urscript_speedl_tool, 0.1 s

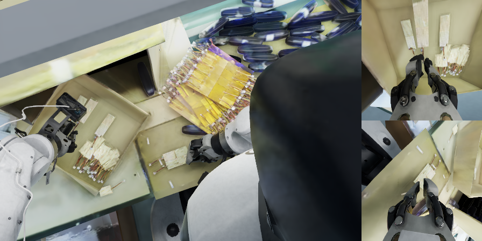R 25 1043 78, -64 73 -24, -75 -54 38, 9. L -295 994 140, 15 91 38, 79 12 -60, 2. Camera 1076, 0 99 17, 100 0 0

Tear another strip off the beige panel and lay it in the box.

speedl(in_tool([0.000, 0.000, 0.000, 0.00, 0.00, 0.00]), a=5) # right
rq_move(235) # right
speedl(in_tool([-0.031, -0.013, 0.071, 0.04, -0.02, -0.03]), a=5) # left
rq_move(255) # left
